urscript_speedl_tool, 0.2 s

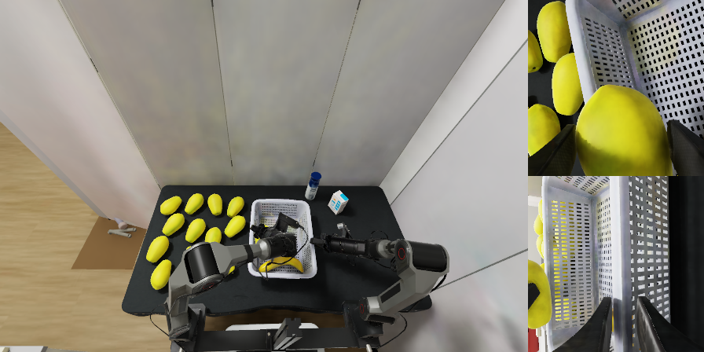R 227 873 391, -77 52 36, 55 83 -2, 14. L 27 821 397, -27 80 53, 87 44 -23, 64. Camera 977, 2 76 64, 100 -3 0

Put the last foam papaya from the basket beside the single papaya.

speedl(in_tool([0.000, 0.000, 0.000, 0.00, 0.00, 0.00]), a=5) # right
rq_move(241) # right
speedl(in_tool([0.000, -0.002, 0.000, 0.00, 0.01, 0.00]), a=5) # left
rq_move(140) # left
